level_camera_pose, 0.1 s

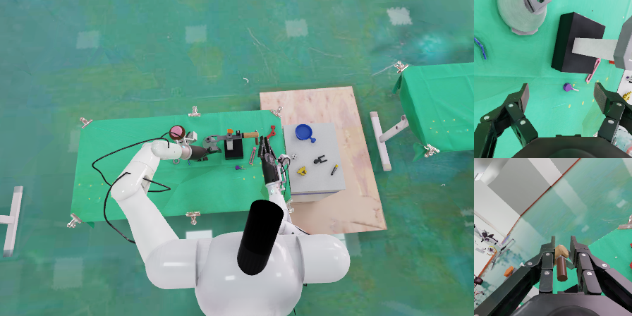R 134 1179 472, -14 7 99, 73 68 6, 21. L -117 1290 426, 48 85 23, 81 -53 27, 88. Camera 1415, 0 95 30, 100 0 0
R533795368486507599573568506021 L471823356548585523581447527088

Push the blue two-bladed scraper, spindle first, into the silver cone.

L467825356543588521584453528088
